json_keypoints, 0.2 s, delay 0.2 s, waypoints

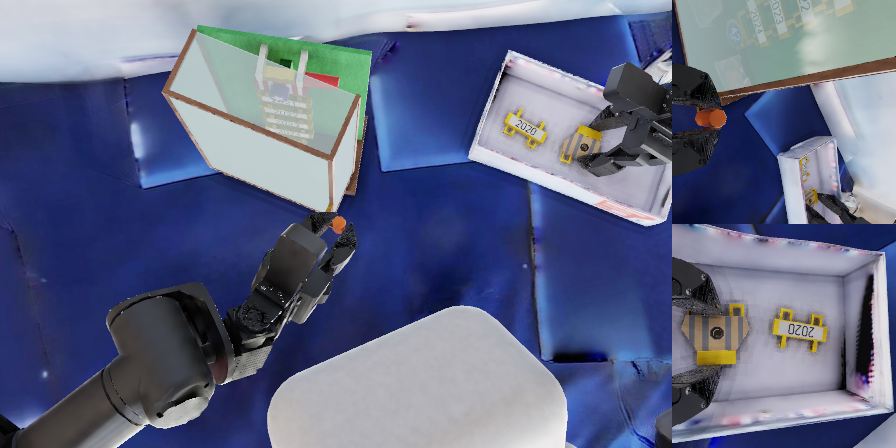R 426 -405 15, 20 32 -93, 85 -52 0, 50. L 335 -1 143, 57 -53 -62, -68 -73 0, 18. Camera 151 33 1132, 18 -3 -98, -15 -99 0
{"right": {"points": [401.6, -443.2, 126.4, 395.8, -386.5, 15.2, 455.5, -423.0, 15.4]}, "left": {"points": [266.2, 63.6, 217.2, 322.1, -14.5, 142.7, 348.2, 13.5, 142.8]}}

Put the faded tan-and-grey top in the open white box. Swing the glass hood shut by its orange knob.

{"right": {"points": [401.7, -442.8, 126.6, 400.7, -389.7, 15.2, 450.6, -419.8, 15.6]}, "left": {"points": [299.1, 21.6, 217.1, 358.0, -53.9, 142.8, 380.6, -28.6, 142.8]}}
